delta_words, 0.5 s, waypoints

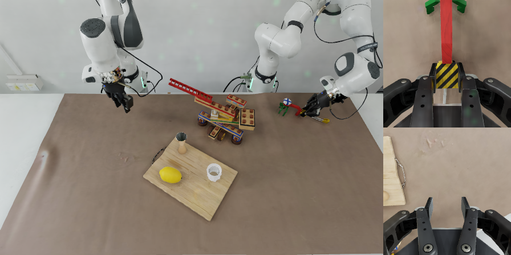R -273 679 595, 0 100 1, -81 0 59, 50. L 574 866 730, -37 92 14, 31 -2 95, 29. Camera 897, 0 81 59, 100 -1 0

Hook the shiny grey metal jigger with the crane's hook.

R right 0 open 1 L left 9 up 80 near 1 tipright 1 close 28
